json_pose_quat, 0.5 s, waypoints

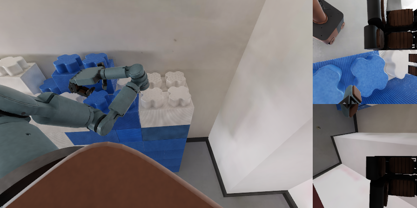R 385 -329 975, 50 5 -87, -87 9 -49, 144, tips -80 -43 124, -125 -203 92, -100 -217 87, -14 -81 61, 5 -92 52. L 322 625 1029, 7 -8 -99, -77 63 -10, 119, tips -78 55 118, -106 188 104, -81 201 101, -12 82 61, 8 92 53. Base. Head 36 45. Camera 48 33 1490, 57 43 -70, 59 -81 -1
{"right": {"position": [0.385, -0.329, 0.975], "rotation": [0.206, -0.656, 0.709, -0.157], "gripper": 0.144, "thumb": [-0.080, -0.043, 0.124], "index": [-0.125, -0.203, 0.092], "middle": [-0.100, -0.217, 0.087], "ring": [-0.014, -0.081, 0.061], "little": [0.005, -0.092, 0.052]}, "left": {"position": [0.322, 0.625, 1.029], "rotation": [0.013, -0.425, 0.903, -0.051], "gripper": 0.119, "thumb": [-0.078, 0.055, 0.118], "index": [-0.106, 0.188, 0.104], "middle": [-0.081, 0.201, 0.101], "ring": [-0.012, 0.082, 0.061], "little": [0.008, 0.092, 0.053]}, "base": [0.000, 0.000, 0.000], "head": [0.628, 0.786]}

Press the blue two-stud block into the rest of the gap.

{"done": true}
